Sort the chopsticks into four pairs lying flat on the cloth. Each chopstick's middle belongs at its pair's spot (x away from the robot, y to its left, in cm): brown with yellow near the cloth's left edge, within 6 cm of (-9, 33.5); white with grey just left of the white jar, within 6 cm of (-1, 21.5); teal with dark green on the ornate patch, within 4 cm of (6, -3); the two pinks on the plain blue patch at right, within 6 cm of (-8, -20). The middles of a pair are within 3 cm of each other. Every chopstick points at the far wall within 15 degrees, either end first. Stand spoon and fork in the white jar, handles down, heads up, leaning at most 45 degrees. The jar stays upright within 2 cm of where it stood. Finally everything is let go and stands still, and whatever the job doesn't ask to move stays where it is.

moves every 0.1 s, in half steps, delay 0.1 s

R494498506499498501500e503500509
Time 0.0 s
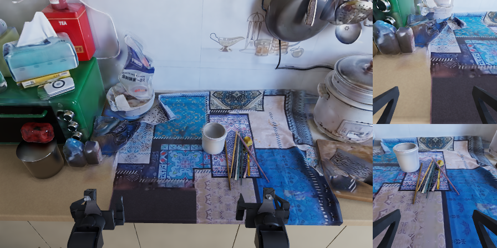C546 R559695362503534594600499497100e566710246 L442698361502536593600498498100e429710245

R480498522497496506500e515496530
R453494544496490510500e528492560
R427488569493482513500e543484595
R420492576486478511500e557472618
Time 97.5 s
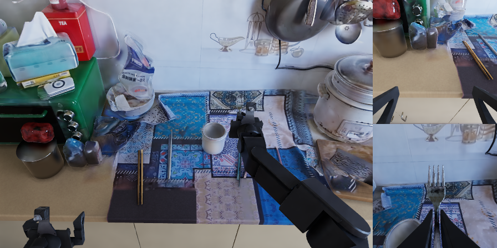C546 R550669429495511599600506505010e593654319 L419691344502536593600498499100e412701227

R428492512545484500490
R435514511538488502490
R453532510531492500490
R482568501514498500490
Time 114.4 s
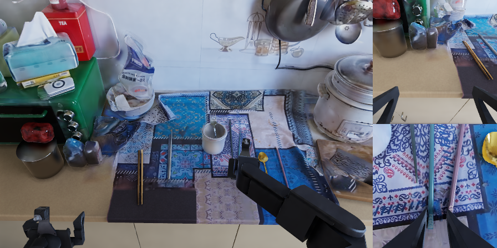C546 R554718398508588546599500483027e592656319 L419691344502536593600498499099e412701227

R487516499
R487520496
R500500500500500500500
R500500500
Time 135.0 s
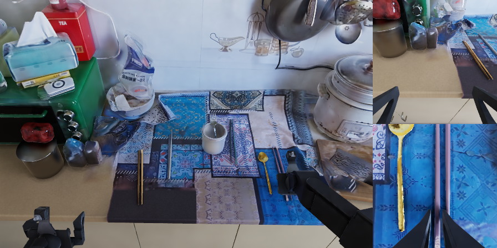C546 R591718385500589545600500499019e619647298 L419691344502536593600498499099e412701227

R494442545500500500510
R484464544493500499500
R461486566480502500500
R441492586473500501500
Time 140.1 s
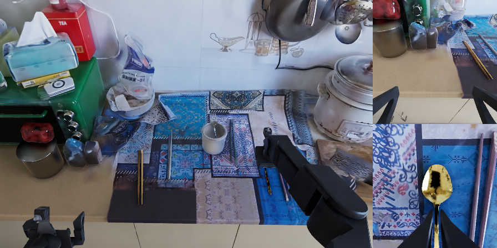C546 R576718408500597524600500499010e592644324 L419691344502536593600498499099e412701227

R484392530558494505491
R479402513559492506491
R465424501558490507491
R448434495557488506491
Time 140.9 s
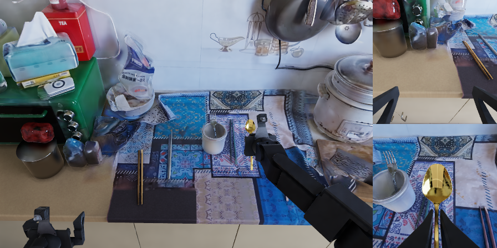C546 R561687416489549587599504510010e605650312 L419691344502536593600498499099e412701227

R425416515558494507491
R404414519559490509491
R394416521557488509491
R409428522554492509491
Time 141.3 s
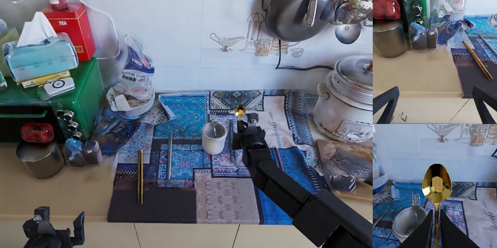C546 R547670420485507599599502515010e600656313 L419691344502536593600498499099e412701227

R431442526551496506491
R453482524538500504491
R470512521525502503491e445530515
R494554514510502501491
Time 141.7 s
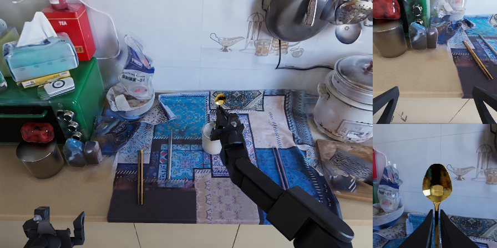C546 R531660423480472594598500521010e587662319 L419691344502536593600498499099e412701227

R511584509
R520604506497506500491
R517608506497506500491
R508586506
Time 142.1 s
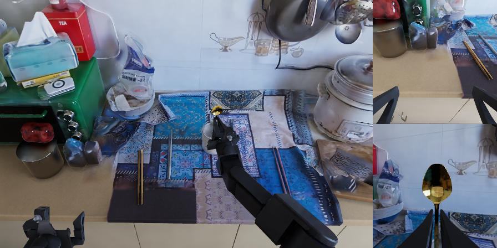C546 R530675424480468593598500521010e581668318 L419691344502536593600498499099e412701227

R510560504
R514532506
R511522506
R506514503
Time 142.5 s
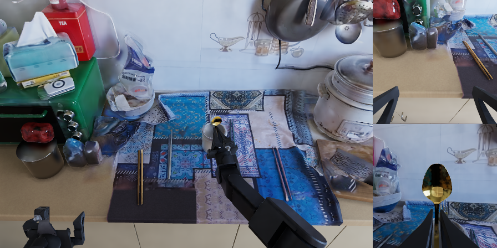C546 R531685425481469593598500519010e576671318 L419691344502536593600498499099e412701227

R504508501
R504504501
hold
hold
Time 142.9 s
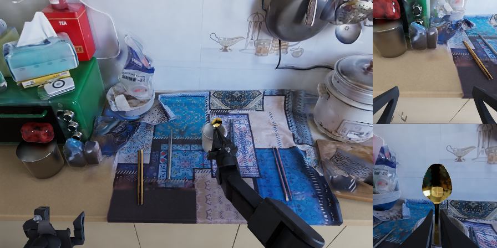C546 R531687425482470593598499519010e575671318 L419691344502536593600498499099e412701227

R501496501
R501496501499500501540
R501496501500500500540
R500496500501500501539
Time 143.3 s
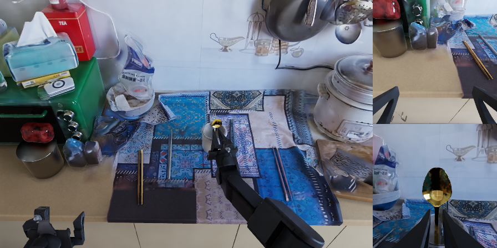C546 R531687425482470594598500519026e575671318 L419691344502536593600498499099e412701227

R503496500500500500518
R500496500500500500505
hold
hold
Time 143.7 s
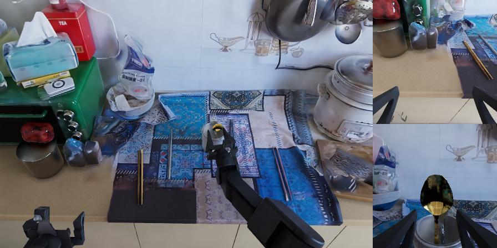C546 R531687425482470594598500519054e575671318 L419691344502536593600498499099e412701227

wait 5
R504500490
R506500480
R509502452496498499500
R524504431490500496500
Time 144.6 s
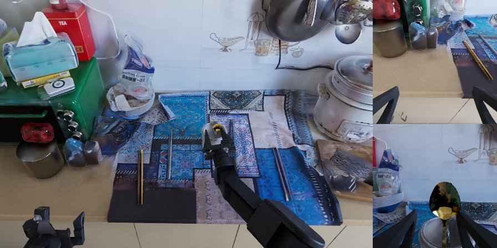C546 R529686422482470594598501520054e577672317 L419691344502536593600498499099e412701227

R529492407483498494500
R516480394479496496500
R498466404483492497500
R493470422484492498500
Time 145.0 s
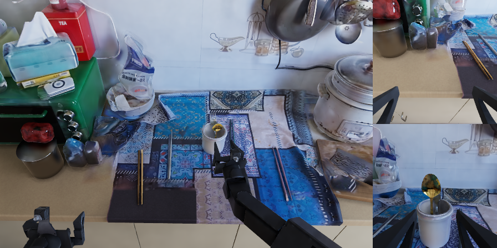C546 R536686407483485597599500517054e592674306 L419691344502536593600498499099e412701227

R495480449493494499500
R500490466496496499500
R504506482
R504506490
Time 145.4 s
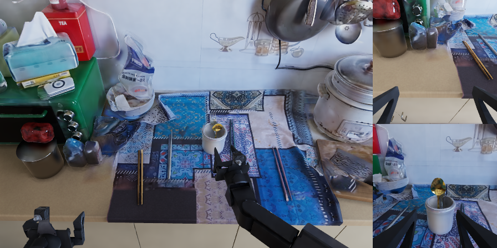C546 R535682399480491598598502520054e599672302 L419691344502536593600498499099e412701227

R507508496
R509510497
R509510497
R509510497
R509508497
R506504497
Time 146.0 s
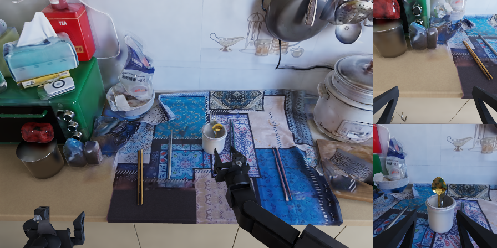C546 R535682398480491598598501520054e599672302 L419691344502536593600498499099e412701227

hold
hold
hold
hold
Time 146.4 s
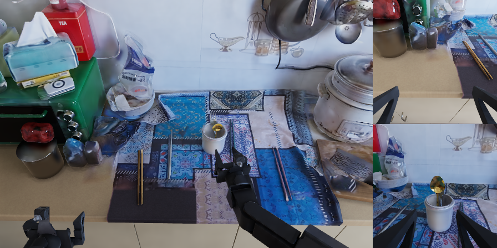C546 R536682398480492598598501520054e600672302 L419691344502536593600498499099e412701227

hold
hold
hold
hold
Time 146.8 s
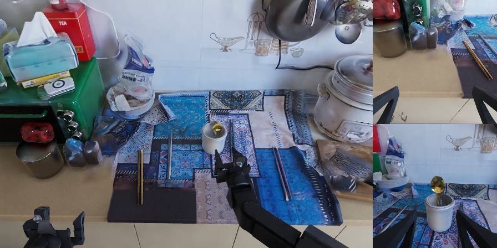C546 R536682398480492598598501520054e600672302 L419691344502536593600498499099e412701227

hold
hold
hold
hold
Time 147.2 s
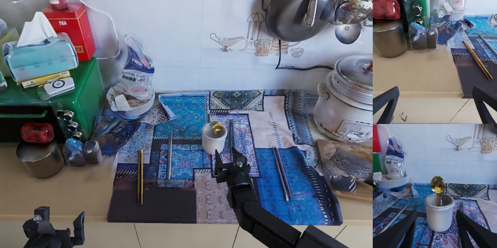C546 R536682398480492598598501520054e600672302 L419691344502536593600498499099e412701227

hold
hold
hold
hold
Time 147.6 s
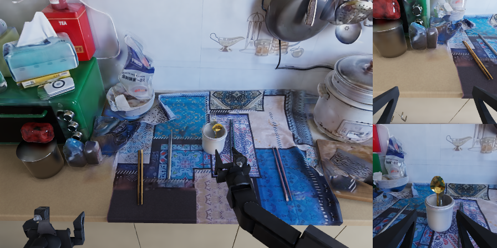C546 R536682398480492598598501520054e600672302 L419691344502536593600498499099e412701227

done
